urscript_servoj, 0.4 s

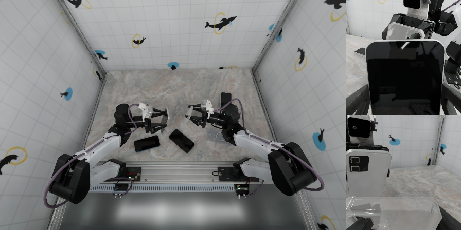R joints 26 71 24 45 -47 -2, 253 -52 224, 32 95 -2, 95 -31 4, 52. L joints -20 65 25 29 63 3, 220 70 215, 14 -99 -9, -98 -15 13, 71. Camera -120 2 852, 49 3 -87, 0 -100 -4
servoj([0.4527, 1.2377, 0.4228, 0.7916, -0.8219, -0.0297]) # right
rq_move(114) # right
servoj([-0.3405, 1.1423, 0.4432, 0.5076, 1.0991, 0.0471]) # left
rq_move(61) # left

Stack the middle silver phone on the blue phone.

servoj([0.4933, 1.2081, 0.5865, 0.1607, -0.5785, -0.3540]) # right
rq_move(224) # right
servoj([-0.3763, 0.8203, 0.3395, 0.0554, 0.7437, 0.3016]) # left
rq_move(106) # left
